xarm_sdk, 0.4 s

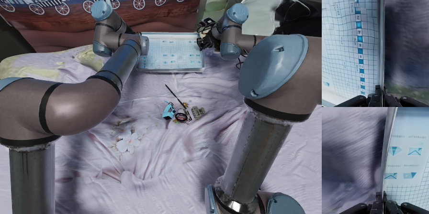R 775 -331 89, 38 13 -92, 14 97 19, 4. L 870 21 101, 28 -38 -88, 20 92 -33, 3. Camera 162 36 785, 40 -9 -91, -21 -98 0
right.set_servo_cartesian([775.2, -331.0, 89.0, 168.0, 20.5, 167.7])
right.set_gripper_position(34)
left.set_servo_cartesian([869.9, 20.6, 101.5, -159.3, 19.7, 174.9])
left.set_gripper_position(34)

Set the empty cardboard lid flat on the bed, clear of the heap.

right.set_servo_cartesian([764.8, -359.2, 89.2, 168.1, 20.1, 166.3])
right.set_gripper_position(0)
left.set_servo_cartesian([869.4, -11.5, 97.4, -159.3, 19.2, 173.4])
left.set_gripper_position(0)
